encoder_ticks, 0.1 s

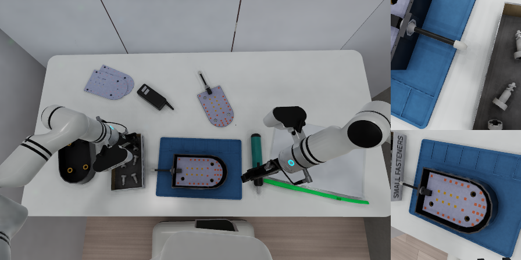R joints 43 66 -136 -97 106 63 22, 232 -122 162, -18 46 -87, 24 -84 -49, 22. L joints -35 -89 -59 -65 -67 66 -43, 349 241 24, 8 -20 -98, -39 90 -22, 16. Camera 157 -2 852, 28 4 -96, 2 -100 -3
2541,2803,500,945,3253,2765,2293,22,1645,1033,1375,1314,1281,2799,1559,16

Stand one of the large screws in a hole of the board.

2541,2803,500,945,3253,2765,2293,22,1644,1033,1375,1315,1281,2799,1559,15
